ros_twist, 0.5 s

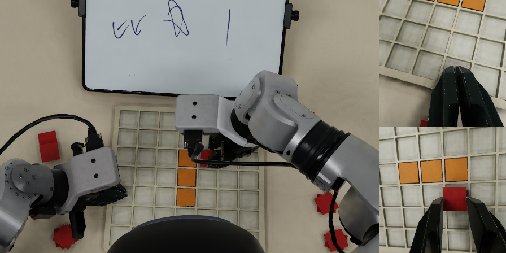R 306 -54 28, -7 39 -92, 99 -10 -12, 24. L 259 78 14, 13 -70 -70, -98 -18 0, 2. Camera -4 7 864, 39 -3 -92, -4 -100 2

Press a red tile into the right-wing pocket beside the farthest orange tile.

right_twist: {linear: {x: 0.001, y: 0.001, z: -0.004}, angular: {x: 0.00, y: 0.00, z: 0.00}}
right_gripper: {position: 0.013}
left_twist: {linear: {x: 0.000, y: 0.001, z: 0.000}, angular: {x: 0.00, y: 0.00, z: 0.00}}
left_gripper: {position: 0.002}
